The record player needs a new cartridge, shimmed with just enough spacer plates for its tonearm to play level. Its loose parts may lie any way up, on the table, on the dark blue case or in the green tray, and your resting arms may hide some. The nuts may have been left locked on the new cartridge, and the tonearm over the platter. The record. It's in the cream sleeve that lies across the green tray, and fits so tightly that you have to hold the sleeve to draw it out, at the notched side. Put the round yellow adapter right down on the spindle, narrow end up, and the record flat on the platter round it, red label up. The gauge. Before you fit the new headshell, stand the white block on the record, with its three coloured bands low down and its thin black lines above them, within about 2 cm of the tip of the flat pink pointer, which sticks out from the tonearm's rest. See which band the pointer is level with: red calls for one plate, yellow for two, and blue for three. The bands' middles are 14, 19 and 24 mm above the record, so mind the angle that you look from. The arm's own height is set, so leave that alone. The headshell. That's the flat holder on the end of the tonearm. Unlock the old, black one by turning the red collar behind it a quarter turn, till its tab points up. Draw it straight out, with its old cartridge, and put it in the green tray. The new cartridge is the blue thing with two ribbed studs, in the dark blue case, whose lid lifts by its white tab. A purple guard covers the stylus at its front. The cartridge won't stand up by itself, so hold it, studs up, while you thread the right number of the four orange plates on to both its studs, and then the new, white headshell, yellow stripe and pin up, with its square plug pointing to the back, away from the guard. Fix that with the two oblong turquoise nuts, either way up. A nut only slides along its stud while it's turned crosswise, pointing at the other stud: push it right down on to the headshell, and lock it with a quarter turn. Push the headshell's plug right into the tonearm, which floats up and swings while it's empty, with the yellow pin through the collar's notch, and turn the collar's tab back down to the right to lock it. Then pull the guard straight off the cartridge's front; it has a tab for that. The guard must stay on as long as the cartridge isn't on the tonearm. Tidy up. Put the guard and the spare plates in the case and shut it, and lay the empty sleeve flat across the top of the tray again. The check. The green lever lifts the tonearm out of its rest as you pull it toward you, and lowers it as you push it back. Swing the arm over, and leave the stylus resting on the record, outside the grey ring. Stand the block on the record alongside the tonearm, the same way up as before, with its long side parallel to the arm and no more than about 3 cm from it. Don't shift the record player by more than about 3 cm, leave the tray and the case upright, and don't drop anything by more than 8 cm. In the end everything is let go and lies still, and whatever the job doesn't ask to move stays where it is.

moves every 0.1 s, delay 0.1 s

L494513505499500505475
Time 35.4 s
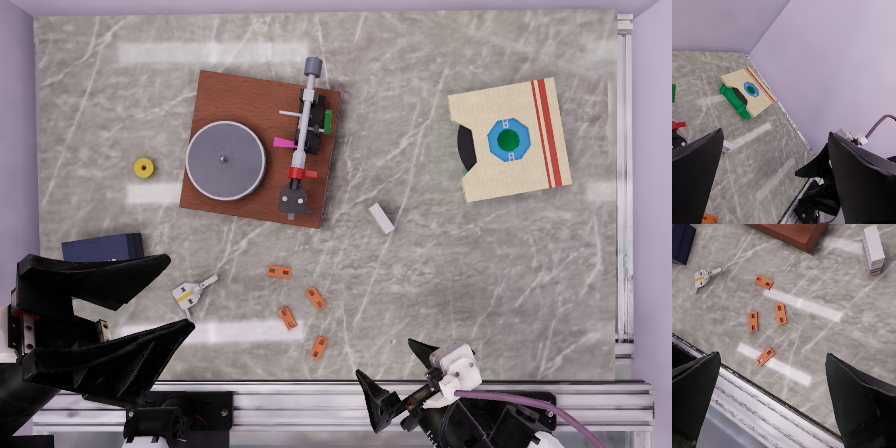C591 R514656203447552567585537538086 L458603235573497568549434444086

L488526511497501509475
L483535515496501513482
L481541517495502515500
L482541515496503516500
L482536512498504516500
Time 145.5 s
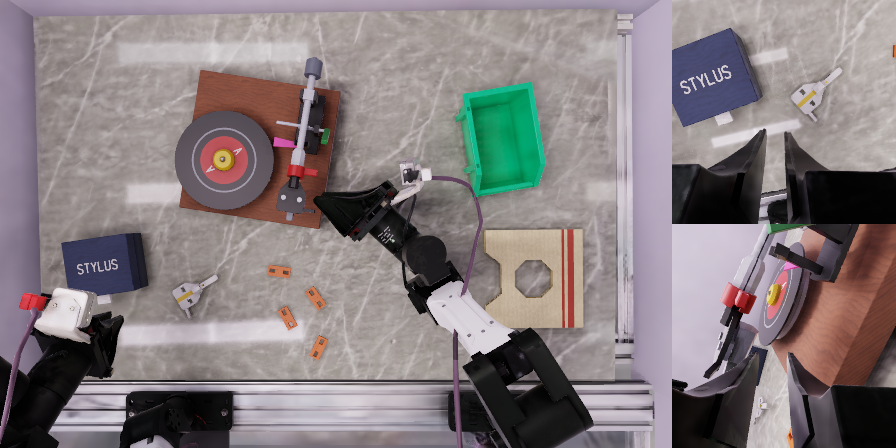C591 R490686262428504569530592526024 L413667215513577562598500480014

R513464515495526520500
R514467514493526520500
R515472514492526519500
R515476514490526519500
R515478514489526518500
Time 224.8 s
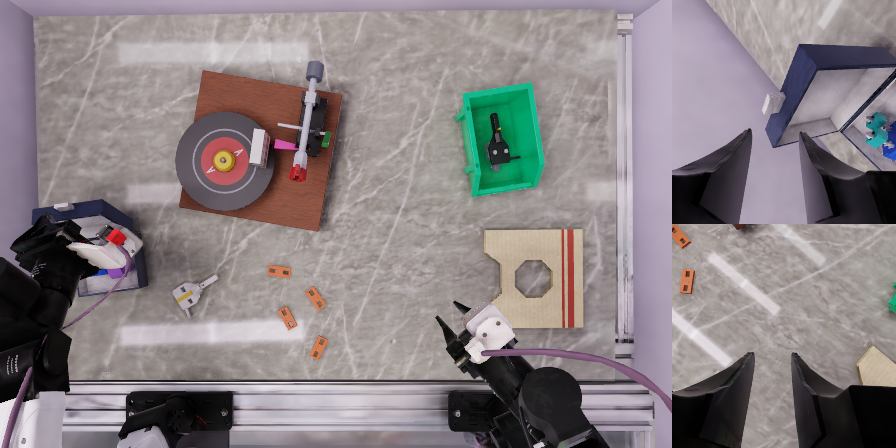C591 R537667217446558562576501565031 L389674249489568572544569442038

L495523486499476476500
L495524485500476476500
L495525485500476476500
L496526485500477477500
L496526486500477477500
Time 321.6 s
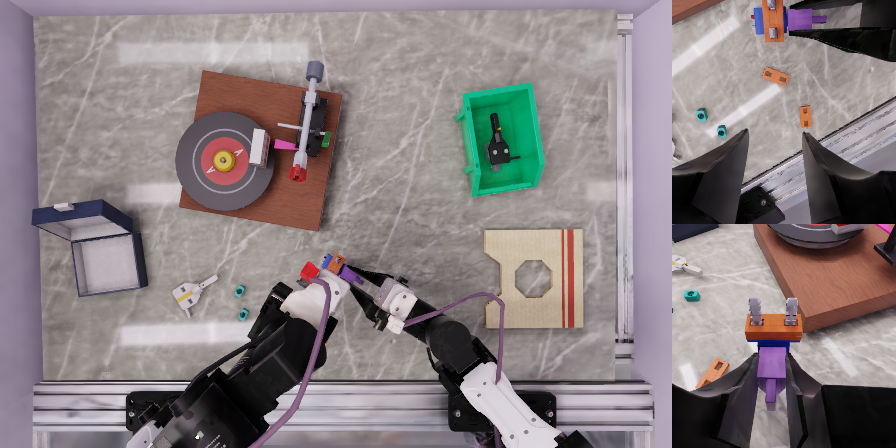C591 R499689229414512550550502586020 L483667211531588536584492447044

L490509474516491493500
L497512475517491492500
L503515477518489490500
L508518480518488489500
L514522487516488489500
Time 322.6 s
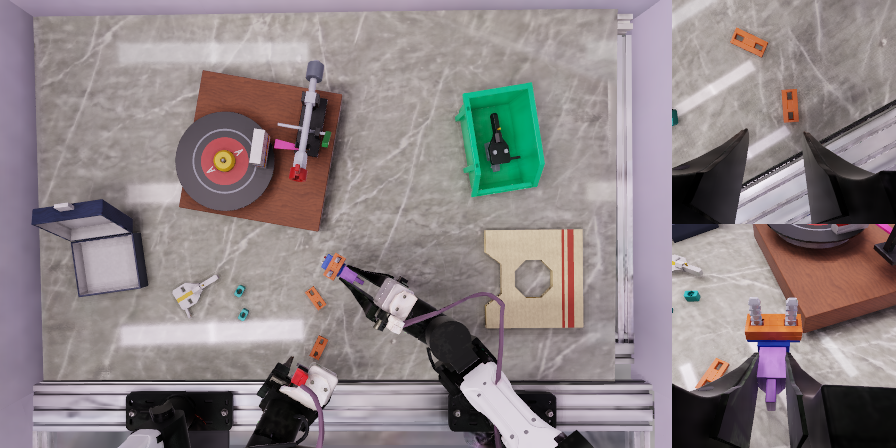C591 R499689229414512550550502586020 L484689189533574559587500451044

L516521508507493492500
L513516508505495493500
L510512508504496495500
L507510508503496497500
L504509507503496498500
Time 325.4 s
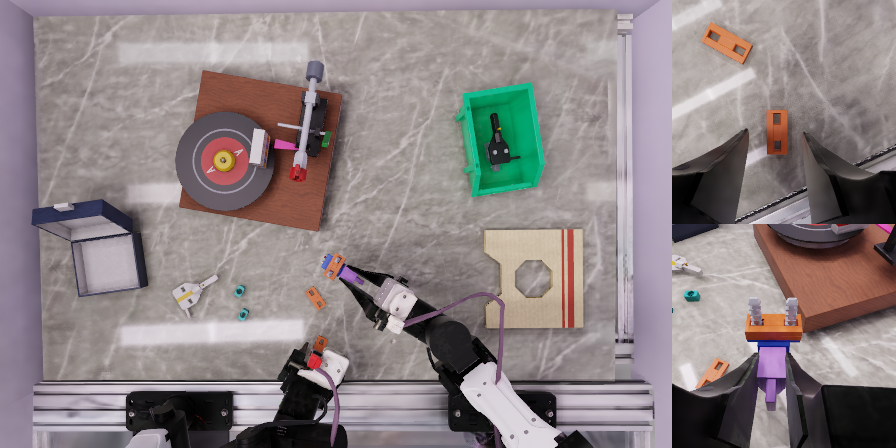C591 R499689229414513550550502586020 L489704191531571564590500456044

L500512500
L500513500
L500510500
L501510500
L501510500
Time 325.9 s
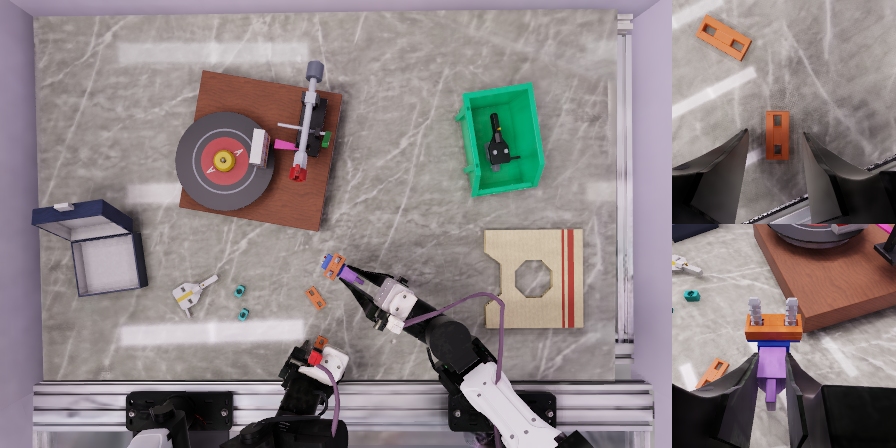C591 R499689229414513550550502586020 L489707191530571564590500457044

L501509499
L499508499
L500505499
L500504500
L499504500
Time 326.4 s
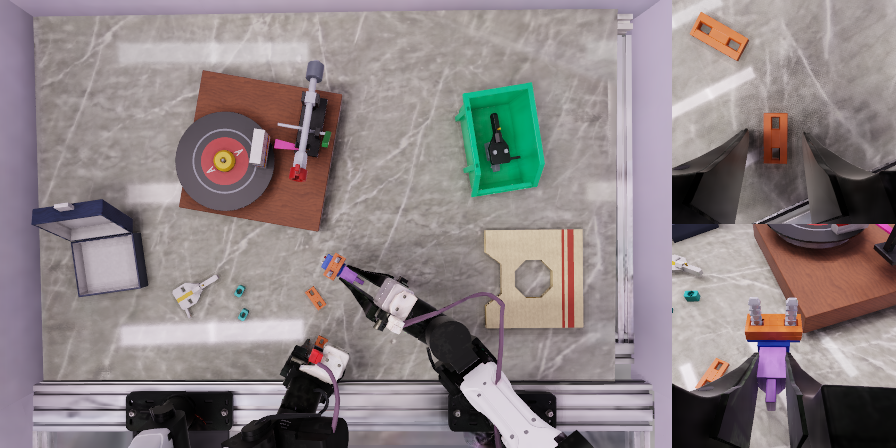C591 R499689229414513550550502586020 L489709192530571564590500457044

L499504500
L498504500
L499503499
hold
hold
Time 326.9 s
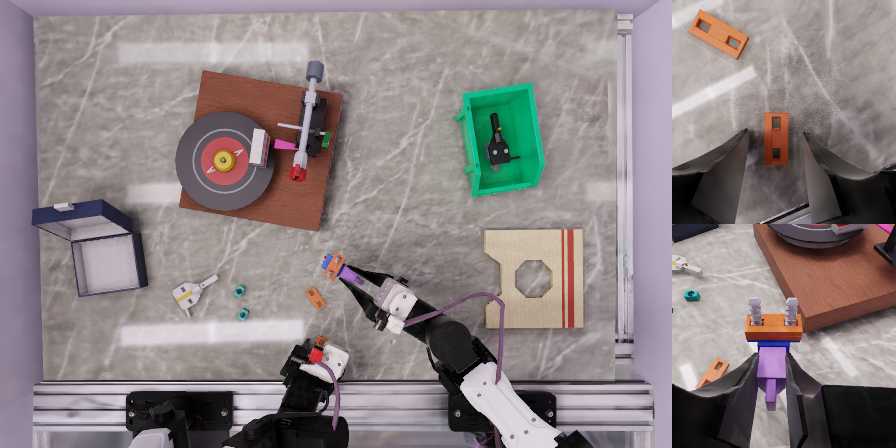C591 R499689229414513550550502586020 L489710192530571564590500457044

hold
L499500500500500500460
L499500500500500500460
L499500500500500500468
L500500500500500500482
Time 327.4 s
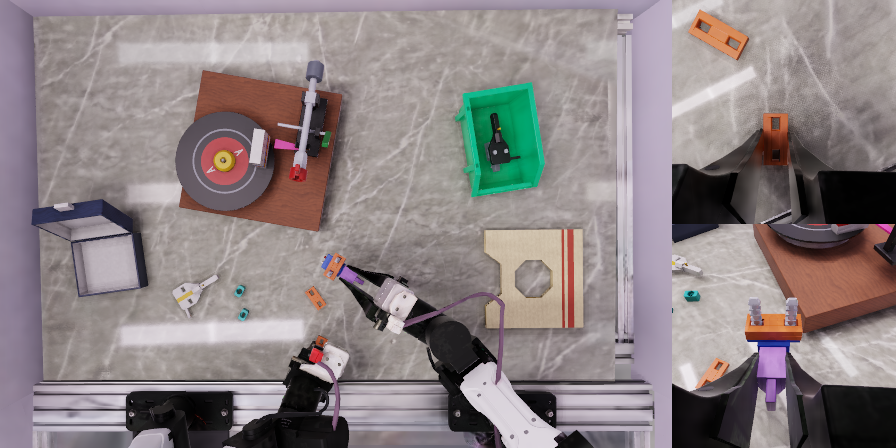C591 R499689229414513550550502586020 L489710192530571564590500457019

L500500500500500500482
L500500500500500500482
L499491500
L499482500
L499474500
L501466500
L506469501
L506477501
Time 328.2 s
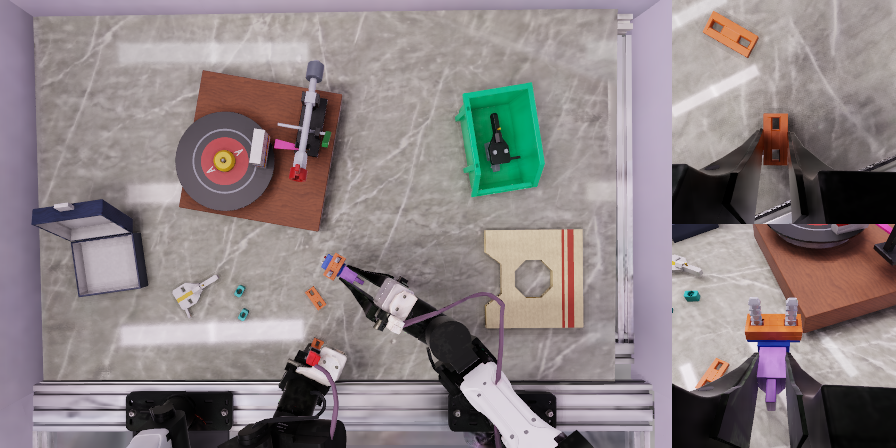C591 R499689229414513550550502586020 L488706191529571564590501457019

L503487501
L502491500
L505490501
L506489501
L506490501
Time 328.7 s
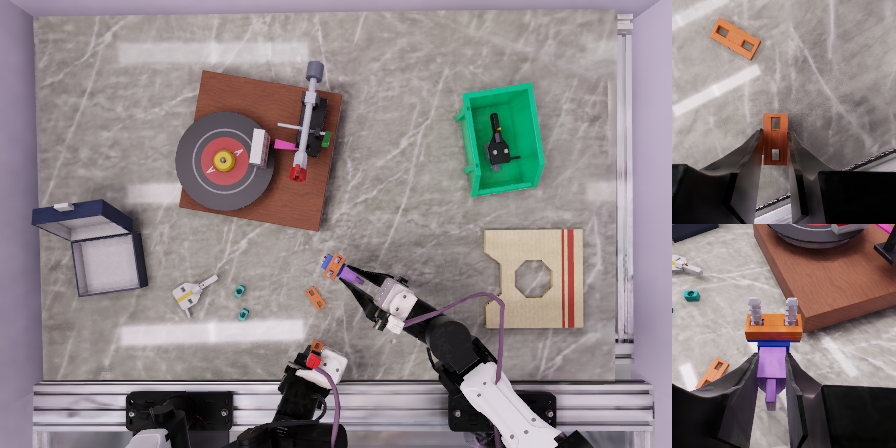C591 R499689229414513550550502586020 L488703191528572564590502457019

L504494500
L501498500
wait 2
L502483509501500496490
L503466517501500491490
L505449528501501488490
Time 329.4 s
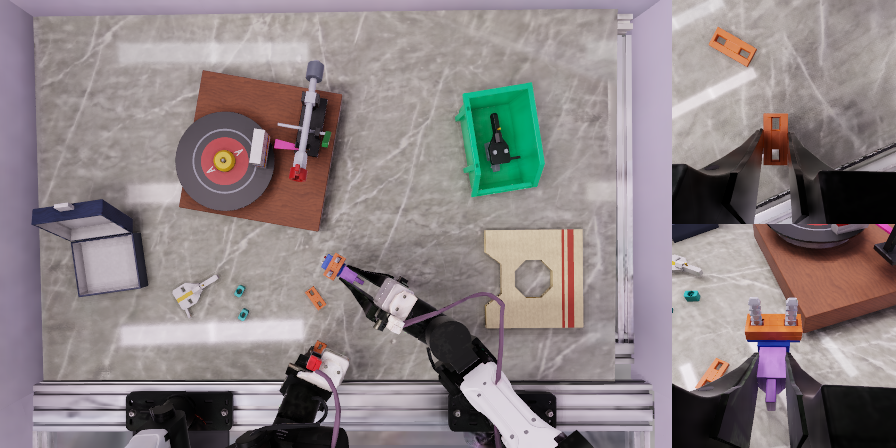C591 R499689229414513550550502586020 L489700193530570565591500458019

L508441533500504488490
L510447535499508492490
L511457536498510495490
L512466539498513498490
L514469541498514498490
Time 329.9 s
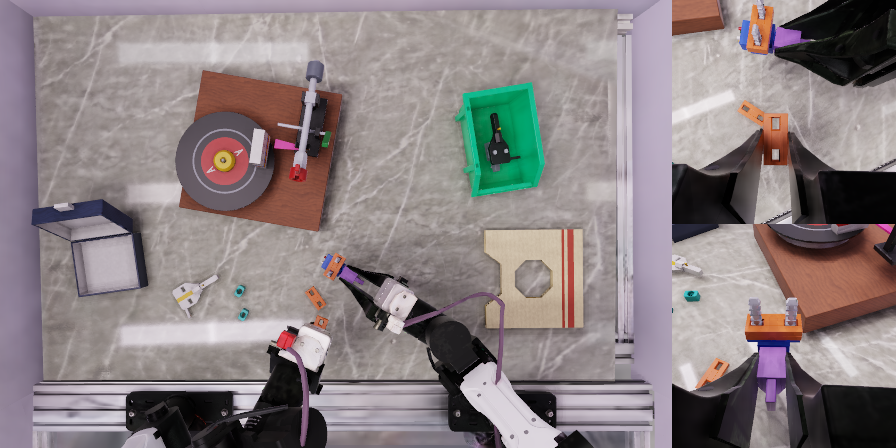C591 R499689229414513550550502586020 L490675212538562569592484463019

L518472544499515498490
L520473545499516498490
L519490536498516500490
L518505525498515501490
L516518514497514503490
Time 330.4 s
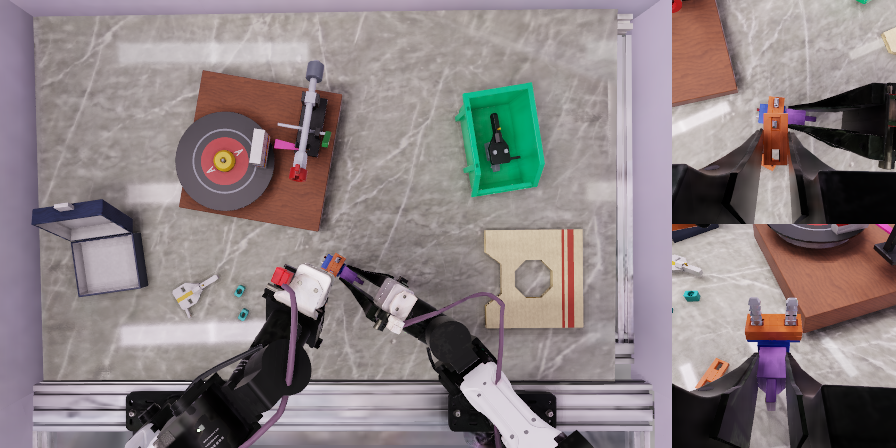C591 R499689229414513550550502586020 L492665230543561567589483459019

L516520509497512502490
L516512510499510500490
L515506509500508498490
L514503507500507498490
L514503504500506498490
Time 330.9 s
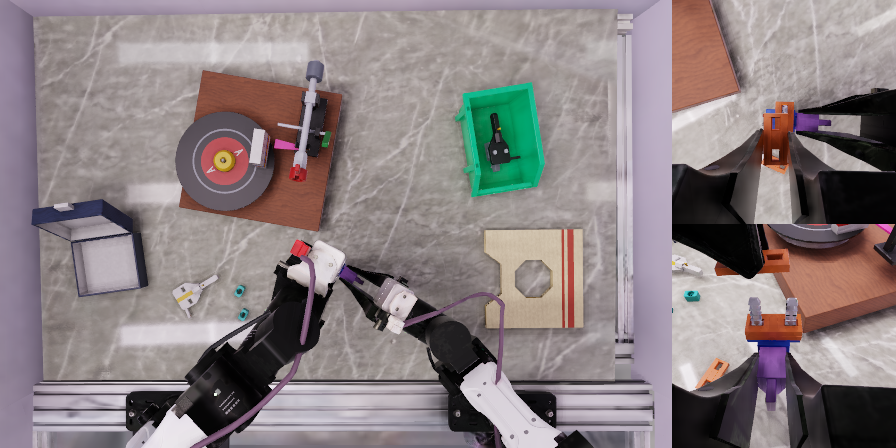C591 R499689229414513550550502586020 L493673233543567560587486453019

L513505504499506498490
L512508503498505499490
L512508502498505499490
L511506502499505499490
L510503501499505498490
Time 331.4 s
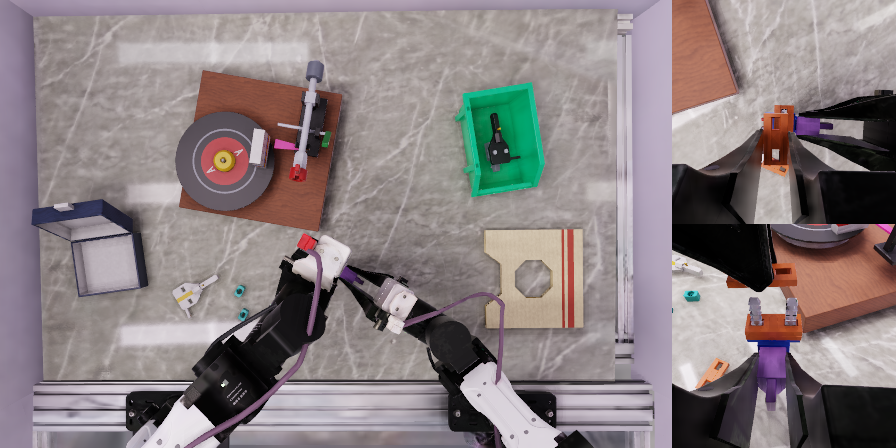C591 R499689229414513550550502586020 L494675233542569559587487453019

L510501501500505498490
L510501501500505498490
L510501501500505498490
L510501501500505498490
L509500501500504498490
L507499501500503498490
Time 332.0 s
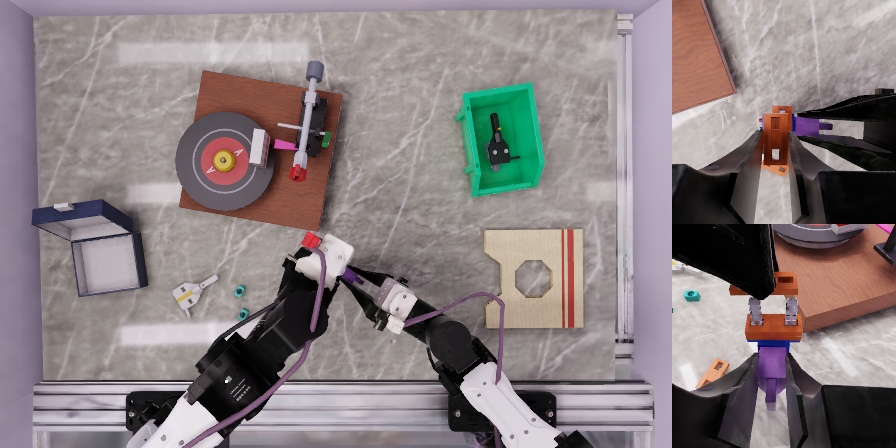C591 R499689229414513550550502586020 L495676233543570556586486451019

L505497502501502498490
L503496502
L501498501
hold
hold
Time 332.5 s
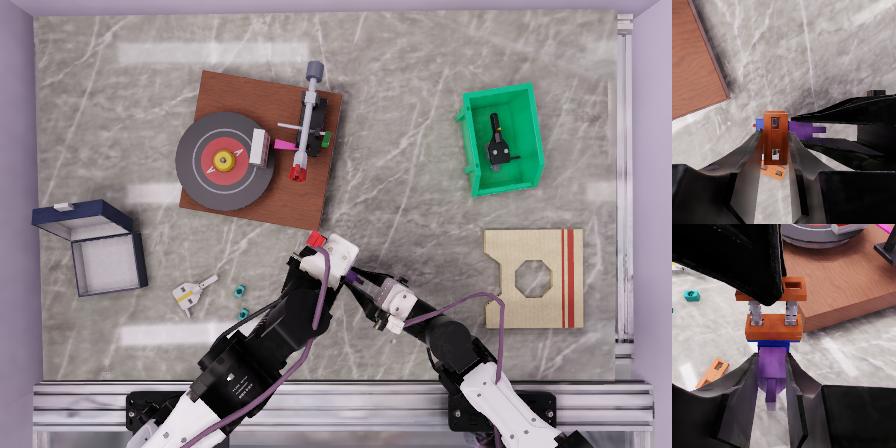C591 R499689229414513550550502586020 L496675234546569556585485449019

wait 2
L499502500
L499503500
L499504500
L499505499
L499506499
L499508498
L499509497
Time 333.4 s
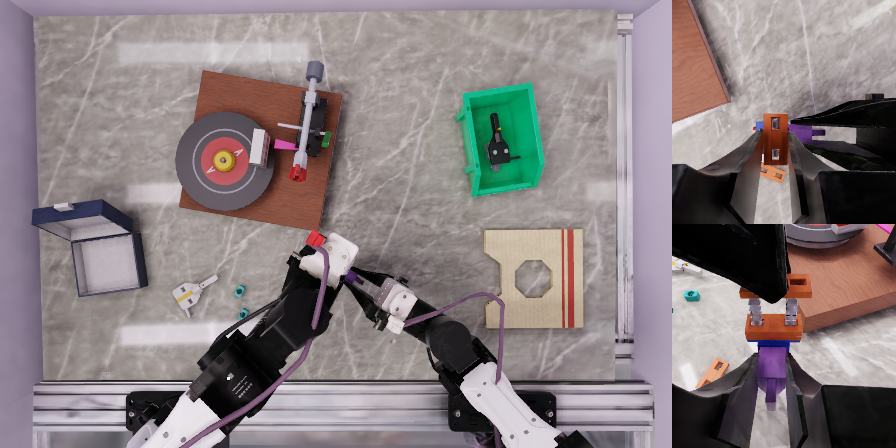C591 R499689229414513550550502586020 L497675234546568557585485449019

L499510497
L498512496
L498513496
L497514495
L497515495497500502490
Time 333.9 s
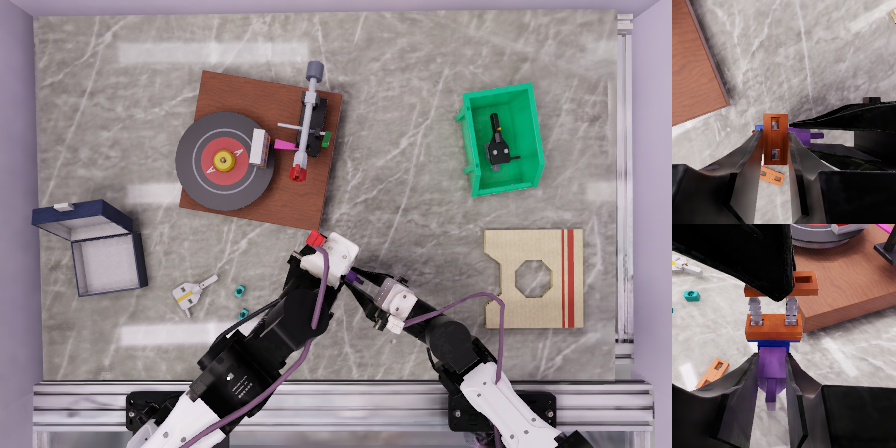C591 R499689229414513550550502586020 L497674235547567558585484449019

L497516494497500502490
L496516494497500502490
L496516494497500502490
L496516494497500503490
L496516494497500503490
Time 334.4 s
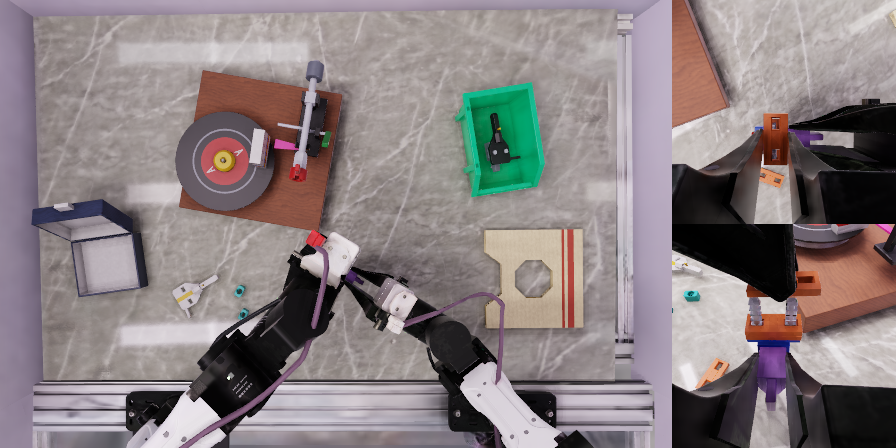C591 R499689229414513550550502586020 L497674235547566558585484449019

L496514494497500503490
L497510496
L499505498
hold
hold
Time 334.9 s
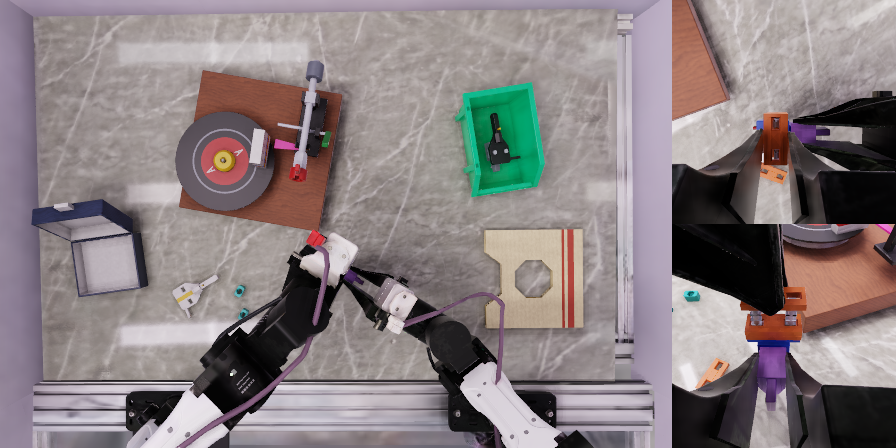C591 R500689229414513550550502586020 L496678234546569556585485449019

L500503499
L500505499
L500508499
L500510499
L500511499
R499497501 L500511499
R499497500 L500511499
R499497501 L500510499
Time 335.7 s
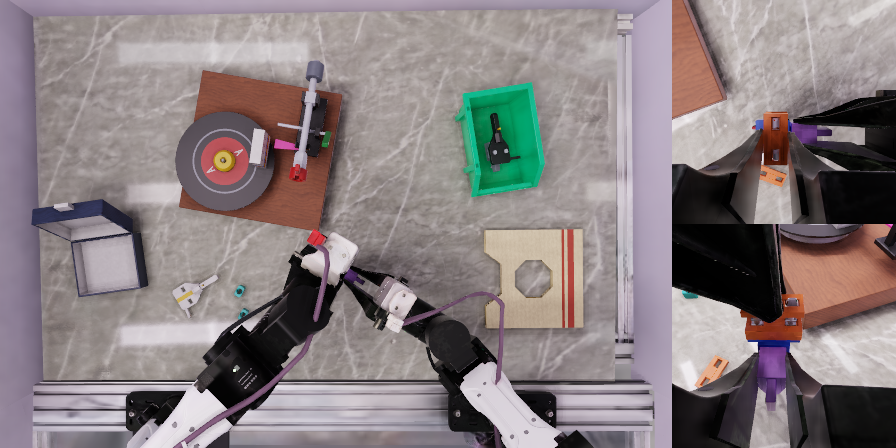C591 R500689229415514550551502586020 L497681234546569556585484449019

R499496501 L500509499
R499497501 L500506499
R499498500 L499503500
L499502499
hold
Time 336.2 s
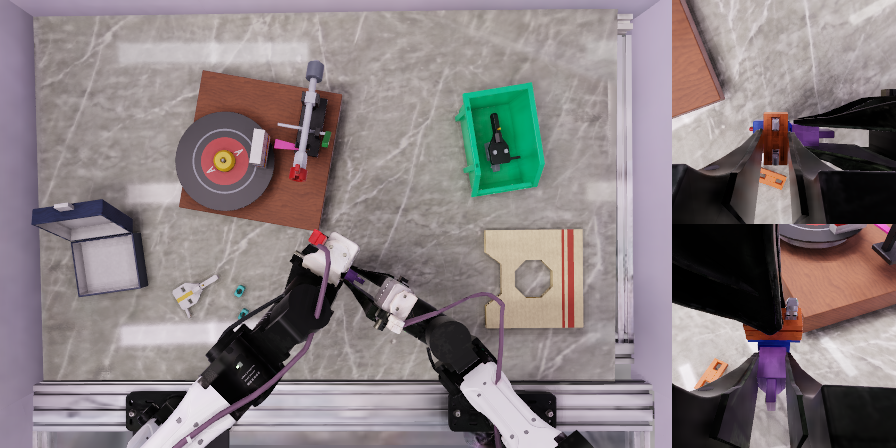C591 R500688229415512550551502586020 L497683233546569556585484449019

hold
hold
hold
hold
hold
hold
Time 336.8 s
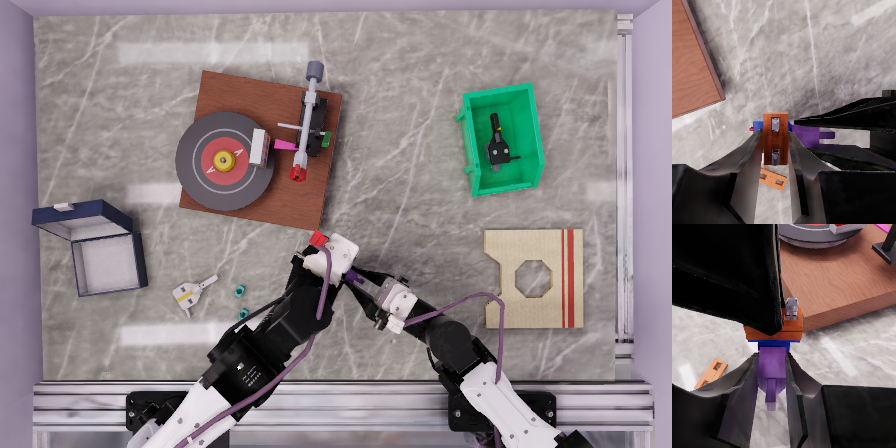C591 R500689229415512550551502586020 L497683233546569557585485450019

hold
L499501499500500500514
L499501499500500500510
L499500499500500500509
L501496501
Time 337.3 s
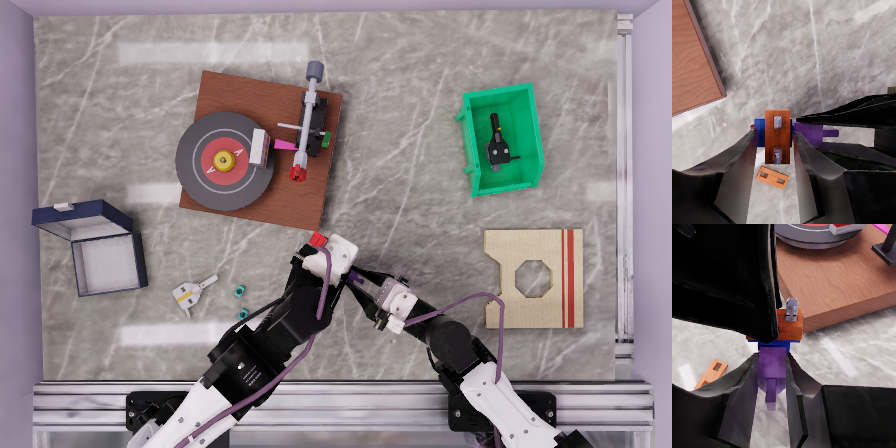C591 R500688229415512550551502586020 L496684233545570556585486450029

L502494502
L502494502
L502489502
L501484503
L501479503
L501473505
L501469506502500497500
